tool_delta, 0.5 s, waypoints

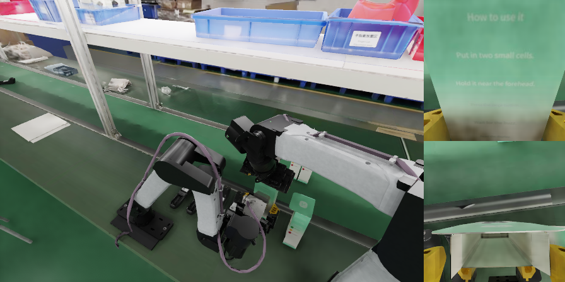R 163 446 414, 32 84 43, 81 -1 -59, 79. L 162 559 409, 57 3 82, 82 -1 -57, 66. Camera 636, 0 61 80, 100 0 0

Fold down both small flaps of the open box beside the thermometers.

R501501497500500501489 L500501500500499500498
